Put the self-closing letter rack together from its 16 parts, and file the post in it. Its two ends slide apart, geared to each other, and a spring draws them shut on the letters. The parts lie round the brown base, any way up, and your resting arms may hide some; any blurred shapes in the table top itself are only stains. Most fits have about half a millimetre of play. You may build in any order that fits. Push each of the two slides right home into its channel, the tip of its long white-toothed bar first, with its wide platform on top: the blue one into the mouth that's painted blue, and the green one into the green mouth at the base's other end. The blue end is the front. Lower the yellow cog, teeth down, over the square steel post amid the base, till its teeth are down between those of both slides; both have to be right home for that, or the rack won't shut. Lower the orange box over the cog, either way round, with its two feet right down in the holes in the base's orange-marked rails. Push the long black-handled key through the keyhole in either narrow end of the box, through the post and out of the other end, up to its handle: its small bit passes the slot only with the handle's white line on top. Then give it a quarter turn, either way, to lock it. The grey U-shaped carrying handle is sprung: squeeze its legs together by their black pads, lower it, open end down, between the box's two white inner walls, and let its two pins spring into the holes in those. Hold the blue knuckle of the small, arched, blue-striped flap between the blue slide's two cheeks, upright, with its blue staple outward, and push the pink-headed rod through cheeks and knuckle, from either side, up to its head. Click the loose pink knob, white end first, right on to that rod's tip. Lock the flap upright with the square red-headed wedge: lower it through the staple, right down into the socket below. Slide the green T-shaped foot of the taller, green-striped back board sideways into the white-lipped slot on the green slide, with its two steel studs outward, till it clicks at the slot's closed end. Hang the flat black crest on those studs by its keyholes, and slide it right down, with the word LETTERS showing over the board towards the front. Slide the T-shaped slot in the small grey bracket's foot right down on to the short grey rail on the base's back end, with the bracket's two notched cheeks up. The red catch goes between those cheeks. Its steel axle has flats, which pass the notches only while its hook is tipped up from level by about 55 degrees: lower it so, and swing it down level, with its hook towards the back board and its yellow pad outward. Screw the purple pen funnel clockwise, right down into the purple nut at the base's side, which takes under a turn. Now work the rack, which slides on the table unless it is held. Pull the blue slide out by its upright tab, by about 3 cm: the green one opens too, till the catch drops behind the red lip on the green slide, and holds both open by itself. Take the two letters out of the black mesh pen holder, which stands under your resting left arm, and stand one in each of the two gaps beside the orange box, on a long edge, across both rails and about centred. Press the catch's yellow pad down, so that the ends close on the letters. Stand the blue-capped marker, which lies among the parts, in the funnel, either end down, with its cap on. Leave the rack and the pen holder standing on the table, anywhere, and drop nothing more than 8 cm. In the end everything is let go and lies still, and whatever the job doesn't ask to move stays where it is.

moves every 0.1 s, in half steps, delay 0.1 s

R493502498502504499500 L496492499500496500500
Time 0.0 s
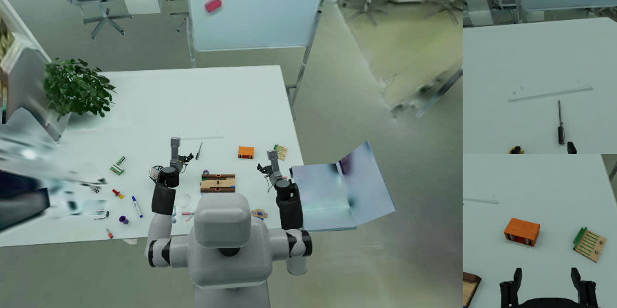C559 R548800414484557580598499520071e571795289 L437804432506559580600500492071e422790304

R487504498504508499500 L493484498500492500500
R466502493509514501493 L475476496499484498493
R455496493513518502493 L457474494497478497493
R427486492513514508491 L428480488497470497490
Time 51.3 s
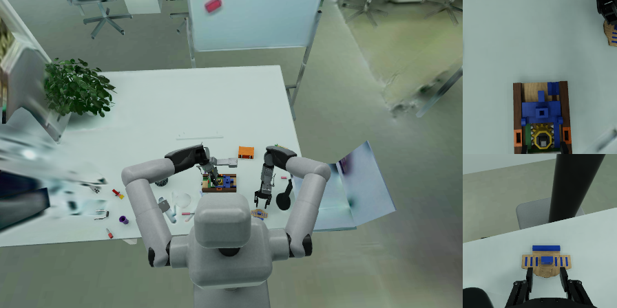C559 R541826362487571431402500519038e584727361 L484822401525597500500500400049e414718353

R497500503
R497498503
R497498503
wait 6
R499514492
R496526484
R496524482
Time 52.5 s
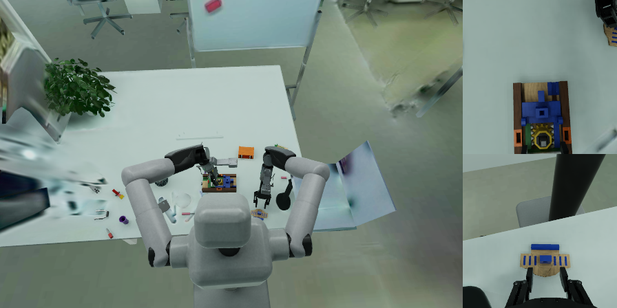C559 R540828362487572432402500519038e584728362 L484822401525597500500500400049e414718353

R496518482
R496516484
R496514482
R496512484
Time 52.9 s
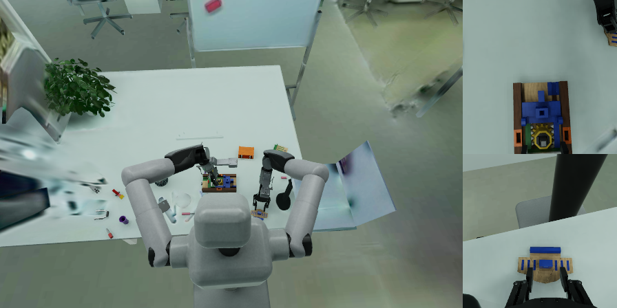C559 R540831359487571431402500519038e584730361 L484822401525597500500500400049e414718353

R497512486
R499512485
R499512485
R500506489
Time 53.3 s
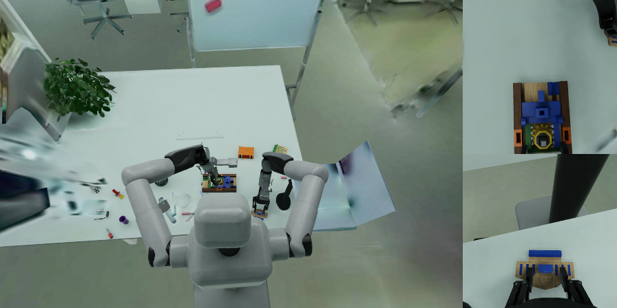C559 R539834357487571431402500519038e584731361 L484822401525597500500500400049e414718353

R500502494e511508494
R501500496499502503462
R500502494499502503462
R501502496498500501475
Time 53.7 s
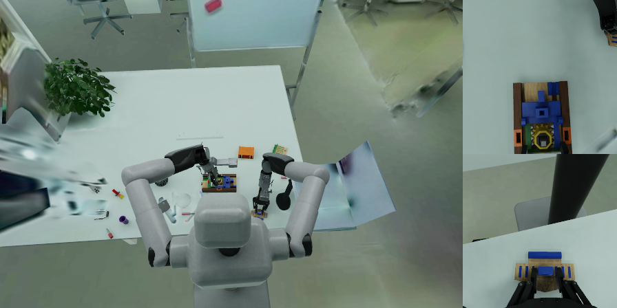C559 R539834357486571431402500519023e585732361 L484822401525597500500500400049e414718353

R501502496500500500481
R501502497500500500481
R502500499500500500481
R504502499
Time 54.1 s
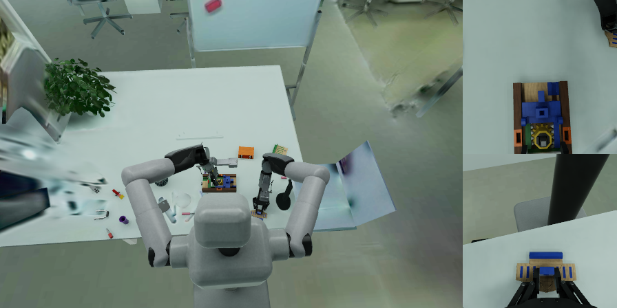C559 R539834357486571431402499519020e585732360 L484822401525597500500500400049e414718353

R504502499
R502502499
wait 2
R502490499 L497490497
R502478499 L494480496
R500464500502500499490 L481470482500498500496
R501458502506500498490 L468464469
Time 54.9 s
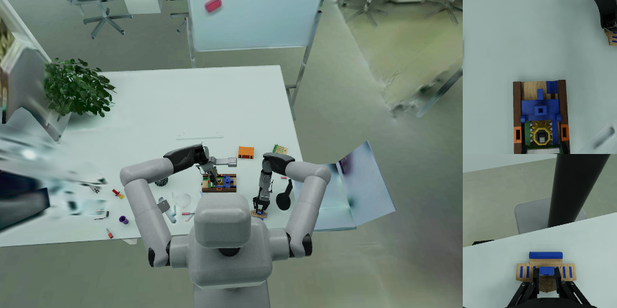C559 R539831356486571431402500519020e586730360 L483819400525597500500500400049e412716351

R495464508517502494490 L444462450500498500492
R491474516526502490490 L423464434500498500494
R477472525537498491490 L407474419501498502492
R468470535546496492490 L402482412501498502495
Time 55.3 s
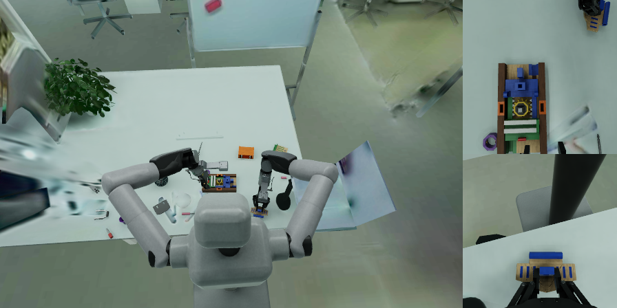C559 R539826359491581442402503521020e591722358 L470812389525597500501500400041e399711340

R459466540552492496490 L403494409500498500494e409512388
R458466543555488499490 L406502411e415530376
R456468542553484504490 L416514415497496499500
R455470540551480507490 L428520424
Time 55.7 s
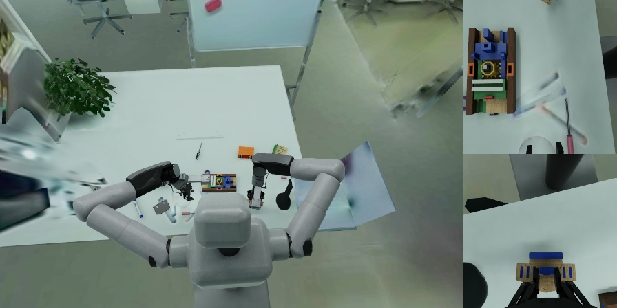C559 R532821368497597477401500515020e594713355 L450812371524597501502500400035e382713319

R457474539550476509490e519496487 L441530438499496498500
R456476537547472513490e521506486 L453538447e474546418
R457480533542472515490 L469544460e485542448
R458482532542468515490 L482550468
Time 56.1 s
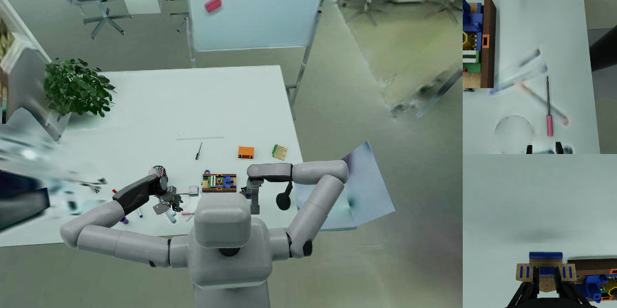C559 R523817378491599512400491496020e597711353 L438818360524597502504501400035e375719302

R461482533540464515490 L491542482
R465486527535462515490 L496532489
R469488531533460514490e529526481 L500520494
R470490528530460513490e531532480 L501514496e500514500
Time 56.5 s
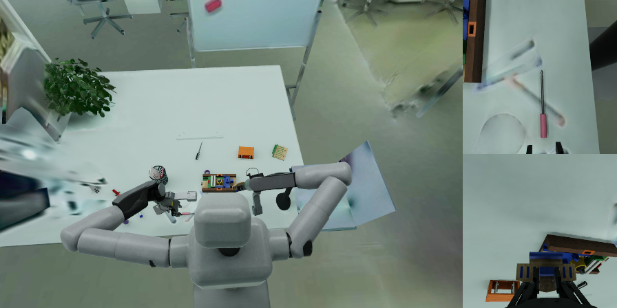C559 R515813386473589536407487464020e600712351 L437825357525597502505500400035e375722300

R470492524524460513490 L501508497e499514498
R472494523521460511490 L501506496
R482496528518464508490 L499504496
R485498524515466505490e513520489
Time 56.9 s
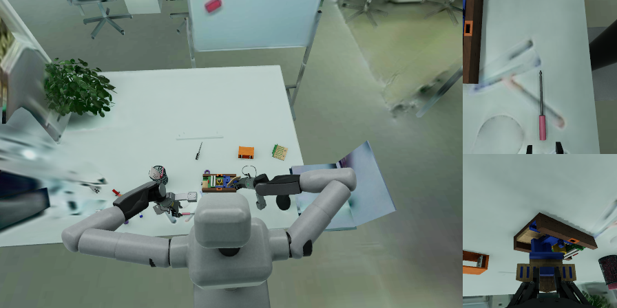C559 R507811392451578539427488433020e604716348 L437826357525597501504500400035e375724300

R486498526515468505490e512522491
R483498523513468506490
R485498523512468504490
R485498523511466502490
